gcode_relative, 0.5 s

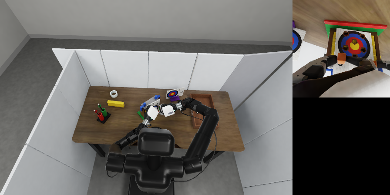R 477 -84 141, 61 45 -65, -64 76 -7, 16, tips -5 125 180, -4 159 176, -14 122 115, -33 124 111, -52 127 109. L 464 15 142, 76 17 -63, 52 -74 42, 18, tips 9 124 178, 7 161 174, 17 124 115, 36 124 110, 55 128 108. Camera -186 30 1253, 57 1 -82, 1 -100 -1

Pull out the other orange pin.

T1 G91 G1 X-49.0 Y-64.3 Z-66.3 A2.9 B1.9 C-13.0 S0.0
T2 G91 G1 X-0.8 Y-0.8 Z0.1 A0.0 B0.0 C0.0 S0.0
